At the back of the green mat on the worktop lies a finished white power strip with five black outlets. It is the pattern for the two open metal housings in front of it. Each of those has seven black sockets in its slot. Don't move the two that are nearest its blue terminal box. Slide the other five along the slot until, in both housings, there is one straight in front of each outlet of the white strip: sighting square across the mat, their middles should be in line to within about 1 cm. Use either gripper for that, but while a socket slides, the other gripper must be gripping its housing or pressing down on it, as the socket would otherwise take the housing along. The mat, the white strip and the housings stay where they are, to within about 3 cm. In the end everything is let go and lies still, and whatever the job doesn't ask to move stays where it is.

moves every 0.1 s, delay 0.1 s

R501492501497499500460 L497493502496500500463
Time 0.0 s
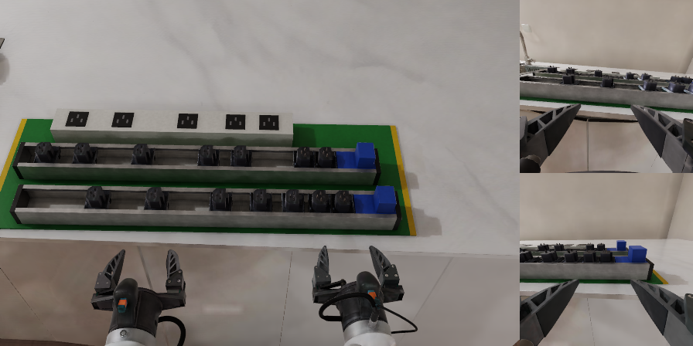C553 R537711367496517598600502504076e545680226 L449712364500514599600494501077e446681224

R502485502494498499460 L494486505493500501463
R512473509491497498460 L481478514490501502478
R519469515487496498460 L470478521485501502500
R527467525488496497469 L463477527486501503500
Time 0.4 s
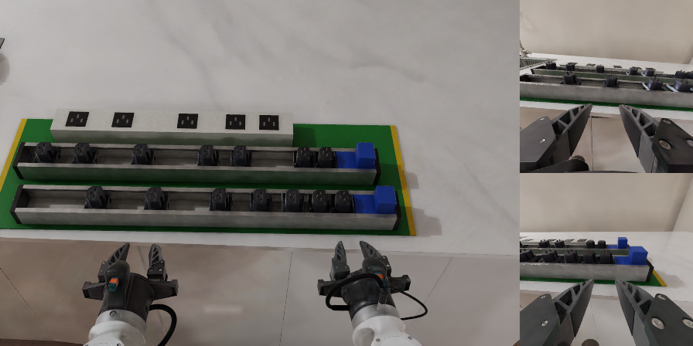C553 R539707368492531595600502507022e548681229 L445709367501531595600495500041e444681227

R530473529488496497487 L463482529486501503500
R533481531487496497500 L461489529485500503500
R534485533488496497500 L462491530485501502500
R529491527491498497500 L470495524488501502500
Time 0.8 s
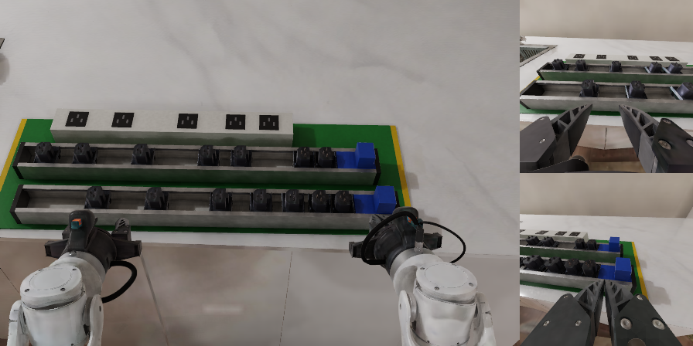C553 R550700378487552585599502514000e558682244 L430705377502553585600498499041e435684244

R522494521494499497500 L477495519492500502500
R510497511497499499500 L490499509496500500500
R503497505 L497498504
hold
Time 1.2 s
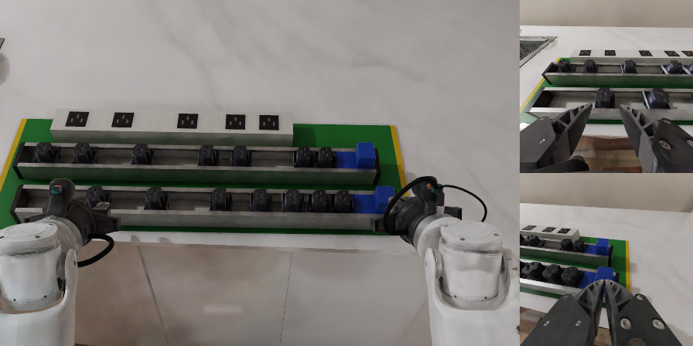C553 R557699384487558580599500516000e565681256 L423704383501562579600500499041e429683257

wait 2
R498505507 L499503504
R496511514 L499505508
R497511514 L500506508
R498508510 L500505507
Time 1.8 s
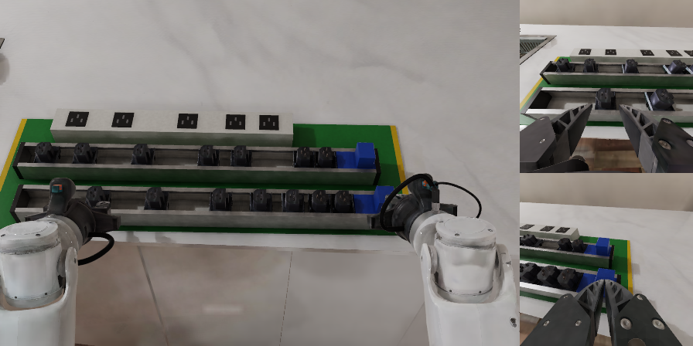C553 R557701388487559580599500516000e564680258 L422705385501562579600499499041e429683258

R500508503 L500506507
R500510496 L500506509
R501513492 L500509512
R502518490 L499511515
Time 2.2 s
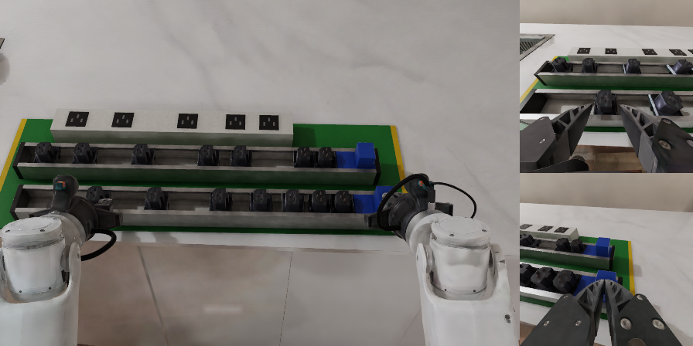C553 R556703389487557581599500516000e564681259 L422708389501561579600499499041e428682260

R502523487 L493508510
R503528485496501500500 L486503504
R503527486494501500500e504500490 L477500501
R503527486493501500500e505499493 L468500501
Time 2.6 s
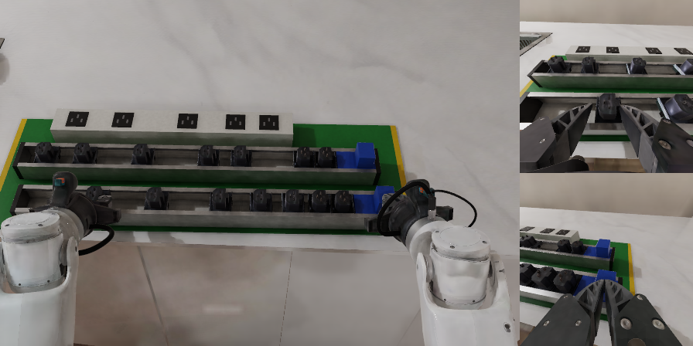C553 R556703389486553584599500517000e564681257 L420711392503562579600499497041e426681263

R502524488493500499500 L463500500e477493500
R502521491493500499500 L464500500e477492500
R502521491493501499500 L464500500
R502521491494501499500 L466500500
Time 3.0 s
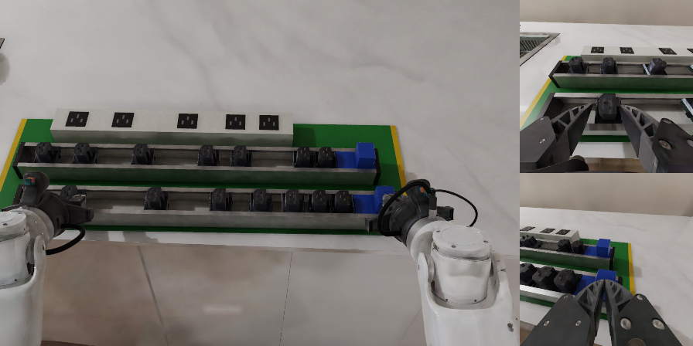C553 R556703389486554583599500517000e565680256 L408711392503561579600499497041e419679264

R502521491494501499500 L474500499
R502521490494501500500 L484500499
R502521490494501500500 L497498499
R502521491494501500500 L503495499
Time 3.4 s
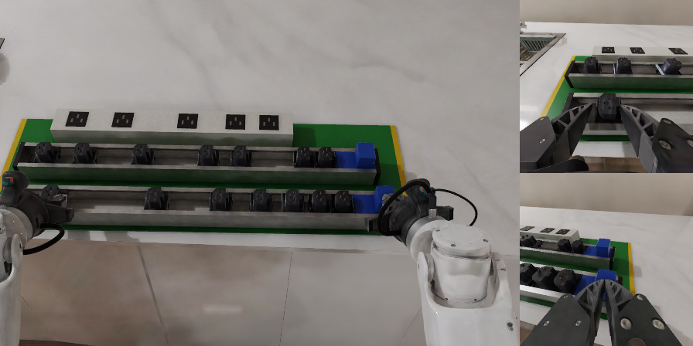C553 R556703389486554583599500517000e565680257 L401711392502562579600499498041e415677264

R502521491494501500500 L505489490
R502521491494501499500 L505485480
R502521491494501499500 L512486477
R502521490494501500500 L522488478e505505478
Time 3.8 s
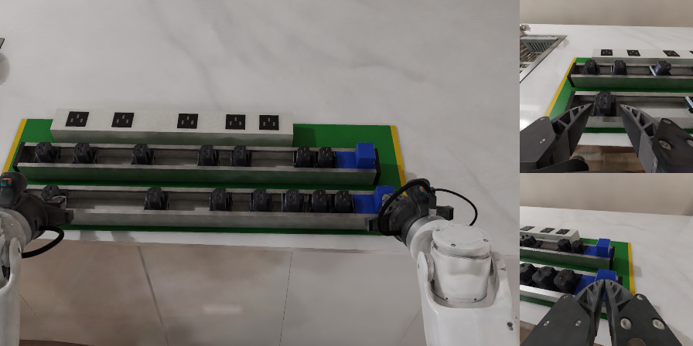C553 R556703389486554583599500517000e565680257 L402706389502562579600499498041e415678261

R502521490495501500500e505499496 L541494487e515508486
R502521491495501500500e506499496 L555499495
R502521491494500499500 L564501499
R502521491494500499500 L562501499
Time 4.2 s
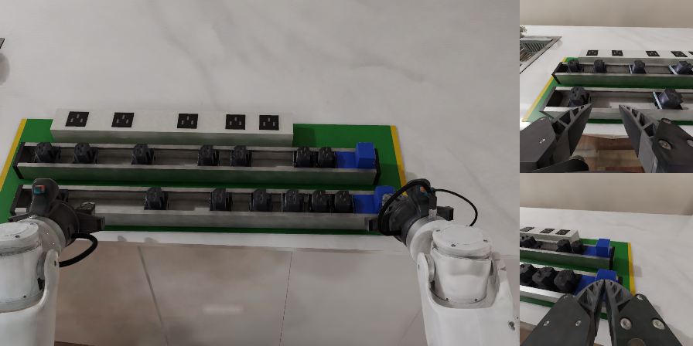C553 R556703389486554583599500516000e567680257 L420703383500562579600500499041e424681256

R502521491494500499500 L562500499
R502521491494501499500 L562500499
R502521491495501499500 L549500499
R502521491495501499500 L536499500
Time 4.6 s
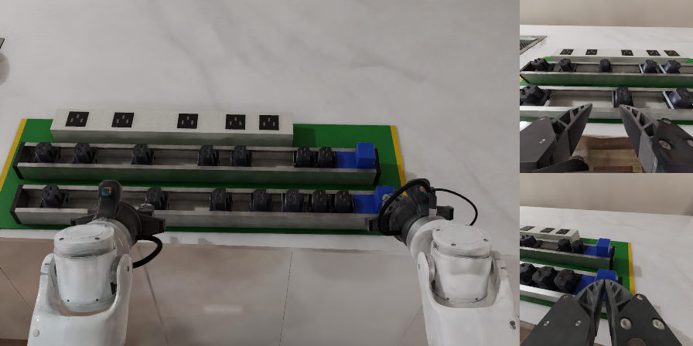C553 R556703389486554583599500517000e567680257 L441704383500562579600500499041e437684256

R502521491495501500500 L517498500
R502521491494501500500 L507499500e498500501
R502521491494501500500 Le495500500
R502521491494501499500
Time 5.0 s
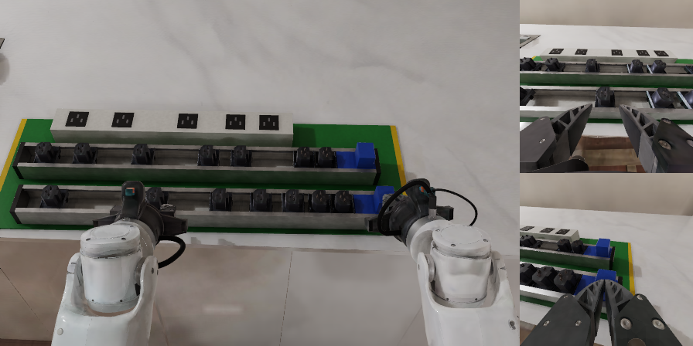C553 R556703389486554583599500517000e567680257 L450704383502562579600499499041e442684256

R502521491495501499500
R502521491495501500500
R502521490495501500500
R502521490494501500500
R502521491494500500500
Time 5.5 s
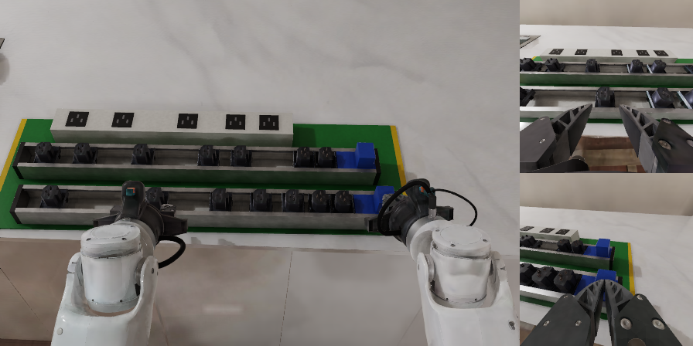C553 R556703389486554583599500517000e567680257 L450704383501562579600500499041e441684256

R502521491494500499500
R502521491494501499500
R502521491494501500500 L500508511
R502521491494501500500 L500516521
R502521491495501500500 L500519521
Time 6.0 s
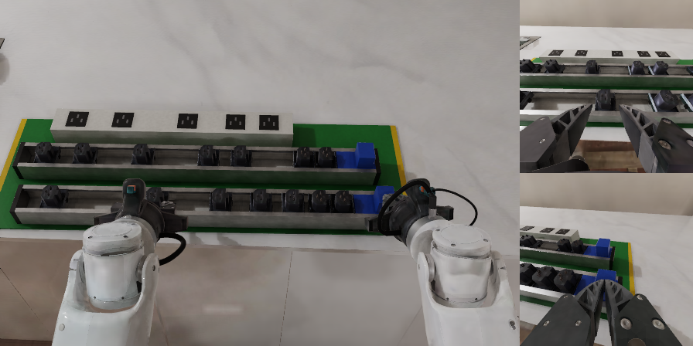C553 R556703389486554583599500517000e567680257 L450704384501561579600500499041e441684257

R502521491495501500500 L499516517
R502521490494501499500 L492509509
R502521491494501499500 L486505503
R502521491494501500500 L478502501
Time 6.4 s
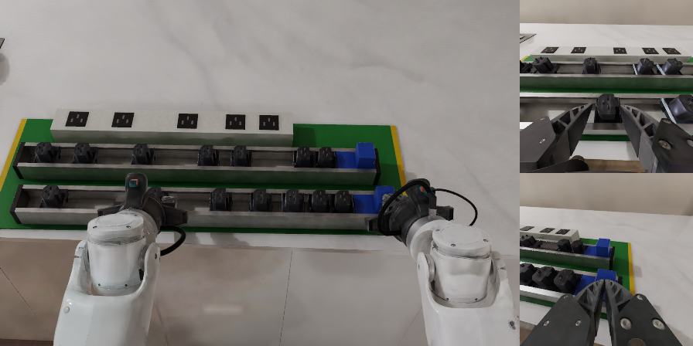C553 R556703389486554583599500517000e567680257 L449710391501561579600500498041e440683263

R502521491495501500500 L471502500
R502521491495501500500 L467502500
R502521491494500500500 L468502500e477497499
R502521491494500500500 L468502500e476496499
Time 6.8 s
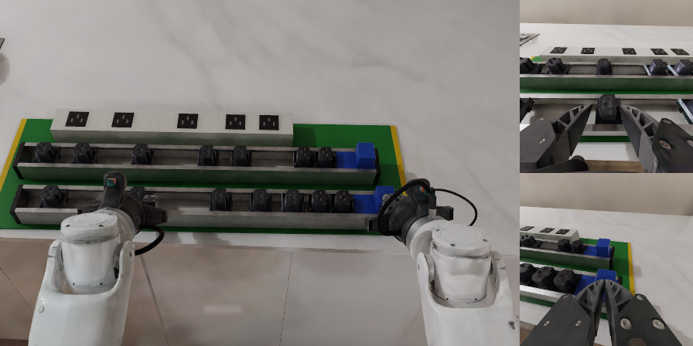C553 R556703389486554583599500517000e567680257 L440710392503561579600499497041e433683263

R502521491494501499500 L467502500
R502521491495501499500 L468502499
R502521491495501499500 L468502499
R502521491495501500500 L476502499
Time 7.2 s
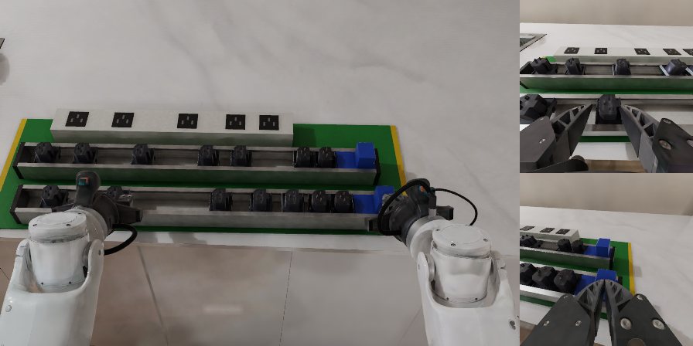C553 R556703389486554583599500517000e567680257 L429710392503561579600499497041e426681263

R502521491494501500500 L484503499
R502521491494501500500 L497500499
R502521491494501500500 L503498498
R502521491495501499500 L504491489e497501491
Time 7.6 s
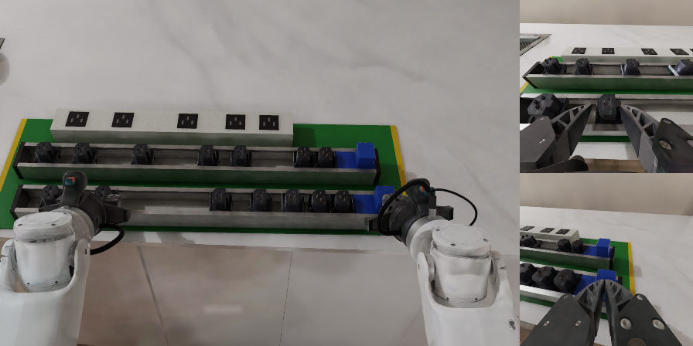C553 R556703389486554583599500517000e567680257 L425710392501561579600500498041e423680262

R502521491495501499500 L505486479e494501483
R502521490494501500500 L515487476
R502521490494501500500 L526490477
R502521490495501500500 L547495487
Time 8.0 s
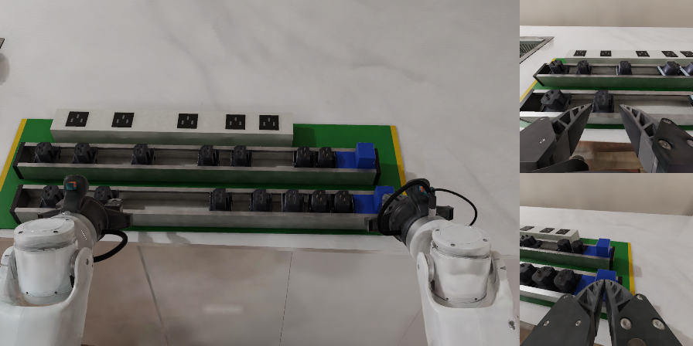C553 R556703389486554583599500517000e567680257 L429704385501561579600500499041e425682258

R502521490495501500500 L562501495
R502521490494500499500 L573502498
R502521491494500499500 L571500499e536503505
R502521491494501500500 L571501499e535500506
